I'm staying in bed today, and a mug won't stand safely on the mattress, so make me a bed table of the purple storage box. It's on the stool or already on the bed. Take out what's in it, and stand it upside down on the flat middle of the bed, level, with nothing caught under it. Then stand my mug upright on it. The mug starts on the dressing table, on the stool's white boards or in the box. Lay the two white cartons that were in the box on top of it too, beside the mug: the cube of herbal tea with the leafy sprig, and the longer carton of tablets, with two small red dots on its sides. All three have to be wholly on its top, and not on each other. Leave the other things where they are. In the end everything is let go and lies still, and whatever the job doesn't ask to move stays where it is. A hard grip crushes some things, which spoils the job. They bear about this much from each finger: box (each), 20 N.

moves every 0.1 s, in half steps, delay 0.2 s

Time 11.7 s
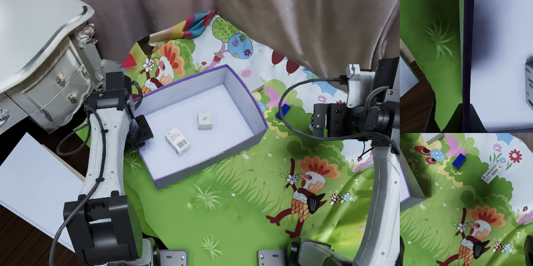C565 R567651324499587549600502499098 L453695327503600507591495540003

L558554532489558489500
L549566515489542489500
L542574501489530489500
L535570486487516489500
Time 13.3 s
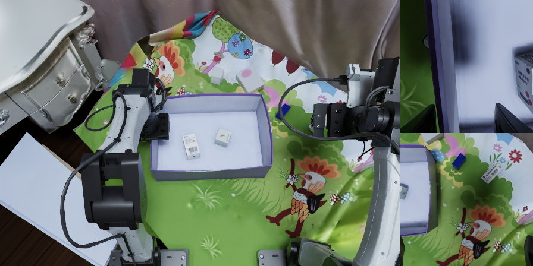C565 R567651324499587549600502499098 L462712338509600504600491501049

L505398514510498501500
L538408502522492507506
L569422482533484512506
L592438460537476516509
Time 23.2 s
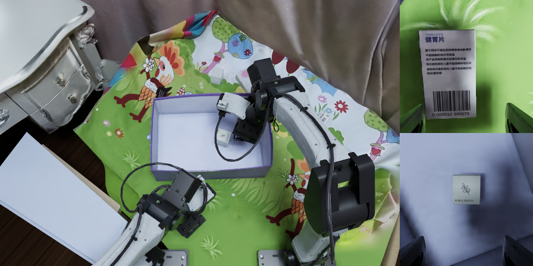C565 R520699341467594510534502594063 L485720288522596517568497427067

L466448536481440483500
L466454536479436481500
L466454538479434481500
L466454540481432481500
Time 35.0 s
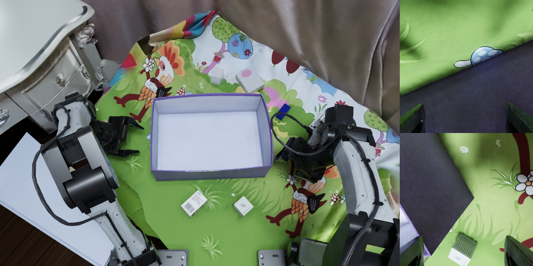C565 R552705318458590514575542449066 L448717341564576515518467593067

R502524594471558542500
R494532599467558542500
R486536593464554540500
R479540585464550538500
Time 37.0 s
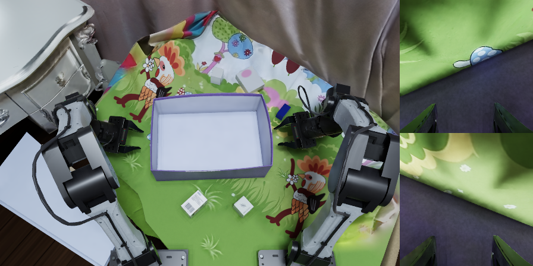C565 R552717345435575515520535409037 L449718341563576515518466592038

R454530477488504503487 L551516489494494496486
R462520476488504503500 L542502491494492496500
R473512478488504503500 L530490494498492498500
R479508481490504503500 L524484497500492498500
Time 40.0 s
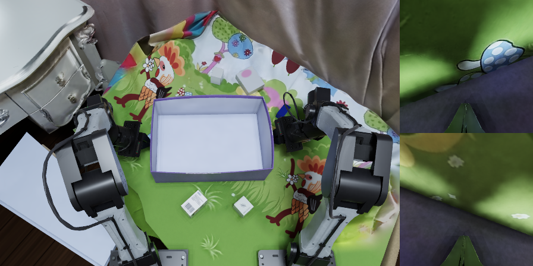C565 R545723342440579512521531407000 L458722339560579513518471594000

R459378523557466541500 L543396519556532464500
R457364523571462546500 L545390521568536464500
R459356523585454547500 L545384521584544465500
R457352519595448544500 L547378521594550466500
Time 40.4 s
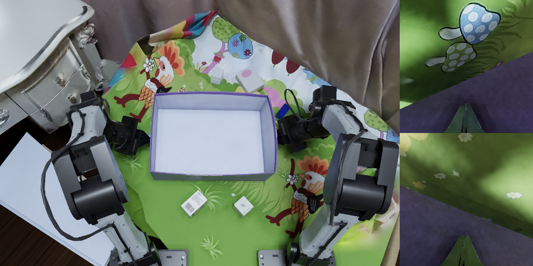C565 R545716341437576514529540413000 L459712339565574518525458587000

R457354515607442541500 L547378519604554471500
R457354515615440537500 L547380521613556475500
R459360513620438533500 L547386519619556481500
R459366511624440526500 L545394519621556486500
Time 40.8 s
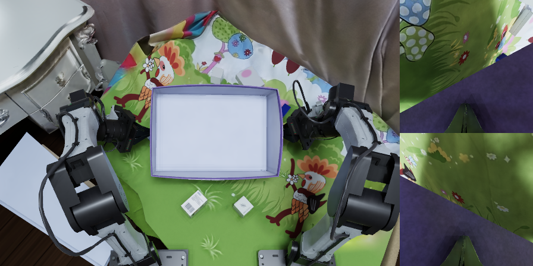C565 R547703343428565526542570442000 L460700340574561528538428558000

R459380511624442520500 L545408517622554492500
R457390511623444516500 L543420515620550499500
R457408513623446508500 L541436517619548505500
R457422511620446503500 L539450516617546511500
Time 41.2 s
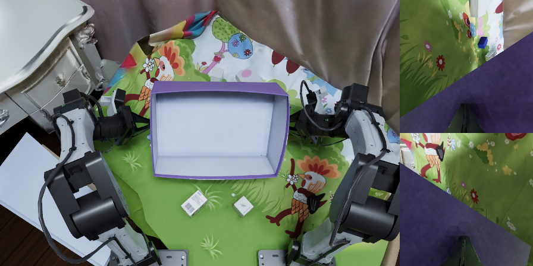C565 R548694344421551534552585493000 L462691342581546536548412505000

R454434509622446496500 L537466516619546519500
R457442511626446492500 L537476516622546524500
R457448513625446486500 L537480516622546528500
R457454511625446482500 L535484516620546531500
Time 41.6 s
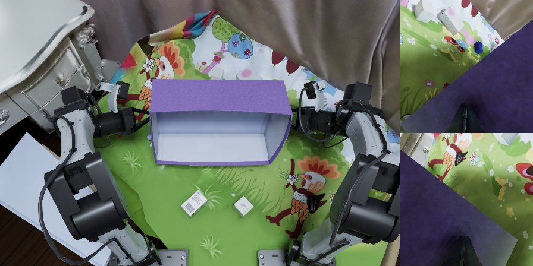C565 R547691348418541540557566549000 L462687347583536542554433450000

R456462509617450481500 L535490514614544531500
R458470505609452481500 L535496514608542529500
R460482500599454484500 L533510510598538528500
R464490500593456486500 L530522506590536526500
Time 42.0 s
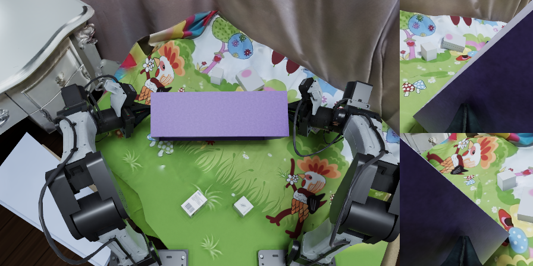C565 R547689352417534545552514584000 L462686351584530545551485415000

R470500498587458487500 L524534504582532523500
R476504496583460489500 L518542505577530521500
R478500495572466494500 L516538503563526516500
R482496493560470498500 L512534501551522511500
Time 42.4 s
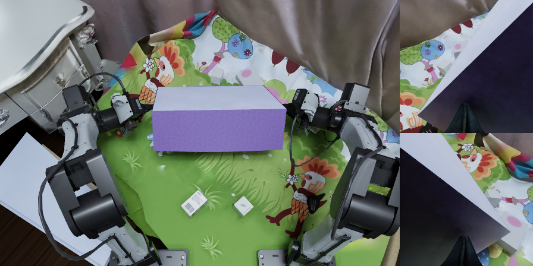C565 R547692354416530546537470588000 L462688353585526546537532413000

R479484491540476505500 L512524501534516504500
R479478491527480510500 L512516501522512501500
R479474491517484513500 L512510501512508497500
R479476491513486515500 L512510501508508496500
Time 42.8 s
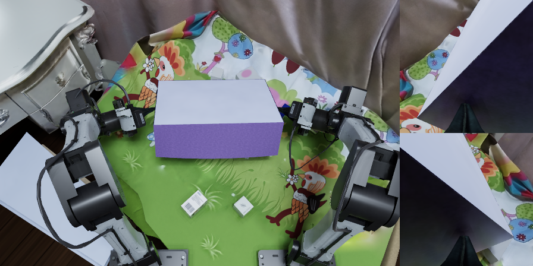C565 R547695355415528545525446581000 L462691354586523545527554420000

R480476493509486515500 L512510499504506494500
R479476491507486518500 L512510501504506494500
R480476493509488517500 L512512501502506494500
R482474493507488518500 L514512499500506494500
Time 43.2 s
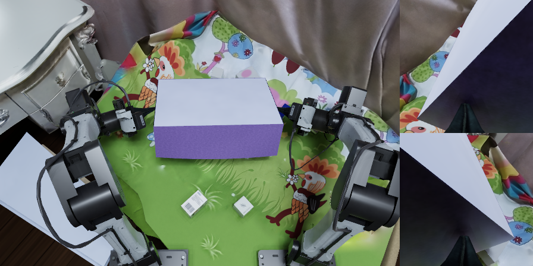C565 R547695355415527545523444579000 L462691354587522545525558422000

R479476491503488518500 L512512499500506494500
R479476491503488518500 L512512501500506494500
R479476491505488518500 L512512501502506494500
R479476491505488518500 L512512501500506494500
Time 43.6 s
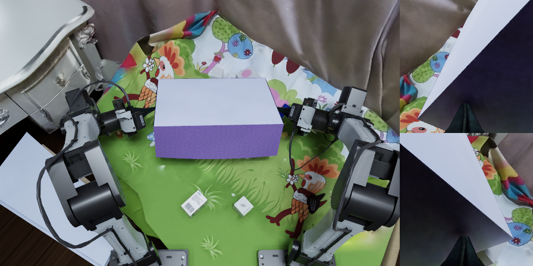C565 R547695355415527545523442578000 L462691354587522545525558423000

R479476491503488518500 L512512501500506494500
R479476491503488518500 L512512501500506494500
R479476491503488518500 L512512501500506494500
R475484490503488518500 L516520499500506494500
R473492486503488518500 L520528497500506494500
R471502480501488518500 L523542489498506492500
R468510474499488518500 L525550480493506490500
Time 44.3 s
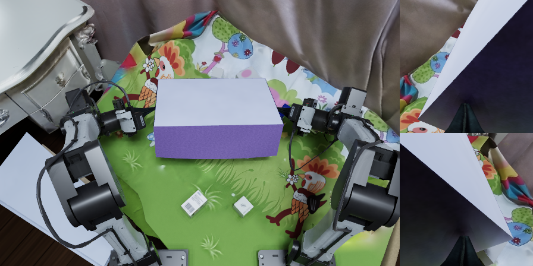C565 R547696355415526545523442578000 L462691354587522545525559423000

R470516466495488520500 L524554470487506489500
R469520458491488523500 L524556464483504487500
R471528452489488521500 L525562458483506487500
R473534452487490521500 L529564456481506485500
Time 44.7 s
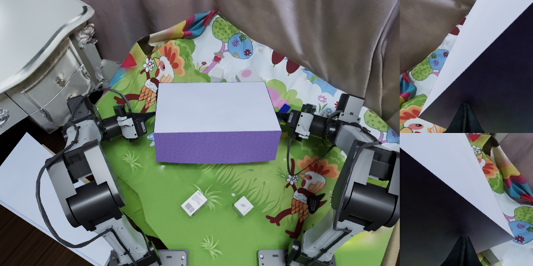C565 R547699352415525546525442578000 L461696352586522546526560424000

R477542455491490519500 L527568456483508487500
R477552453489490519500 L527574456485506487500
R479550459491490517500 L522570461487506487500
R484542463493492514500 L518564463487506487500
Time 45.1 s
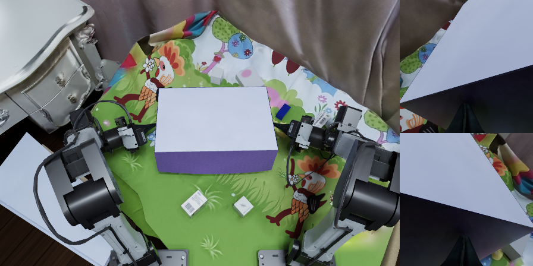C565 R547705346414524545528448581000 L461704346586522546529554421000

R488524473493494514500 L512544473485504489500
R497516480489498513500 L507532480485504489500
R507514484485504509500 L495522484481498491500
R517512489482510505500 L483520487480492493500
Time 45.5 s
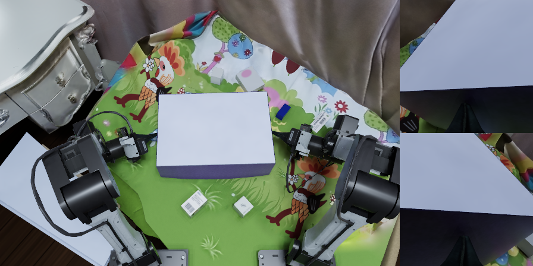C565 R547710342412521543529452583000 L461710342586521546531549419000

R532506492468520506500 L467514492468482496500
R548500495452528505500 L452508495456474495500
R562492500438536504500 L440500496438466496500
R573486509434542500500 L432498500430460498500
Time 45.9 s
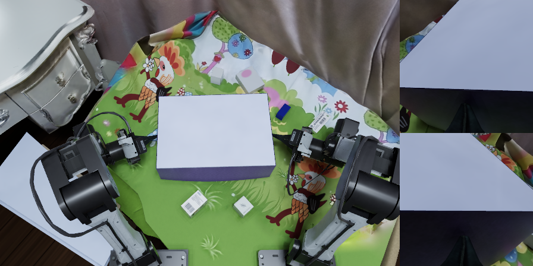C565 R547710340412521543533462586000 L461710341586521546536539415000

R569490520456536495500 L438508502444468501500
R560496524475526490500 L448518503460476506500
R551504519485518491500 L456526505477484509500
R547504519493516488500 L456522507485486513500
